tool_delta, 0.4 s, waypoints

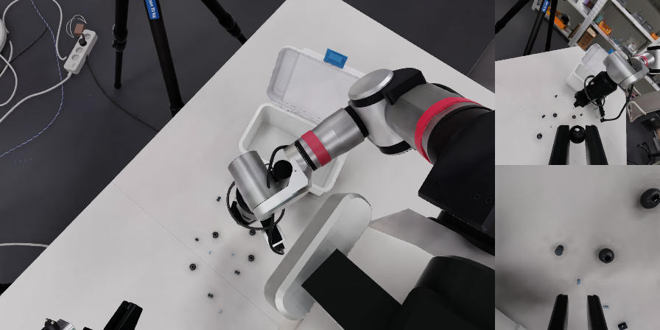R 18 900 172, 0 100 0, -88 0 -47, 18. L -200 668 -50, 36 30 88, 79 -61 -11, 14. Camera 940, 0 95 31, 100 0 0

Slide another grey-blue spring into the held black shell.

R496501528500500501499 L500500500500500500486
